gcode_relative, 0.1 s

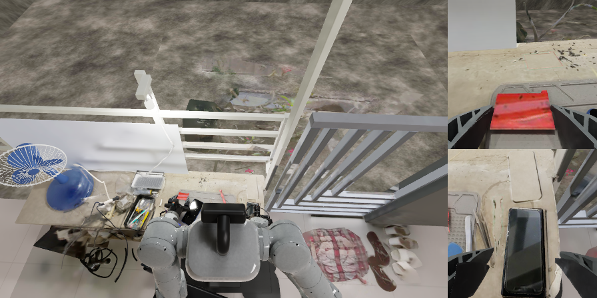R 209 -157 102, 50 -4 -87, -8 -100 0, 74. L 334 263 17, 84 -15 -53, -17 -99 1, 62. Camera -112 -11 1338, 52 2 -86, 3 -100 -1

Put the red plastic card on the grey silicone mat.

T1 G91 G1 X0.0 Y0.0 Z0.0 A0.0 B0.0 C0.0 S74.3
T2 G91 G1 X-0.1 Y0.1 Z-0.8 A0.0 B0.0 C0.0 S27.0
